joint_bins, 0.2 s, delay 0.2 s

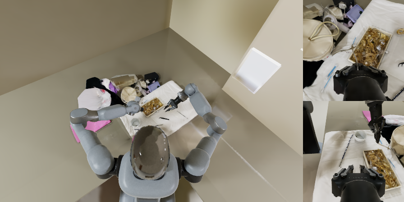R joints 0 56 -39 57 21 15 -87, 531 -124 122, -23 64 -73, 88 46 13, 21. L joints -10 -47 68 -99 -119 31 -49, 567 89 77, 49 -15 -86, -35 -94 -3, 4. Camera -155 3 1297, 55 0 -83, 3 -100 2

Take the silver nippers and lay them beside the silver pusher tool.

128 128 128 128 128 128 128 51 114 123 146 131 172 132 184 0
